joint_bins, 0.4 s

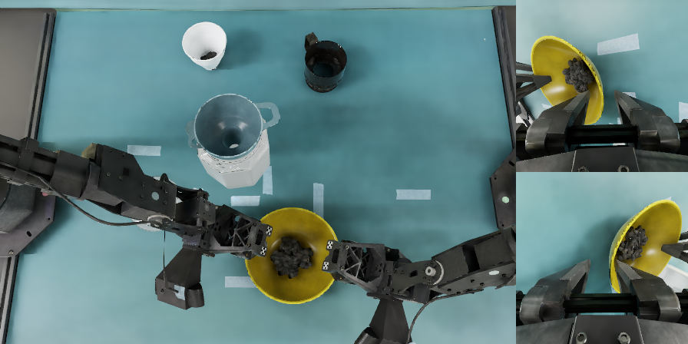R joints 27 7 44 -56 25 0, -107 -111 29, 13 51 -85, 19 83 53, 33. L joints -9 13 32 -17 14 111, -77 29 38, -14 -51 -85, 21 82 -53, 34. Camera -168 -15 779, 28 5 -96, 2 -100 -4

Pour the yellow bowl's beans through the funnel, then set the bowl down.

128 128 128 128 128 128 137 128 127 128 129 129 127 138
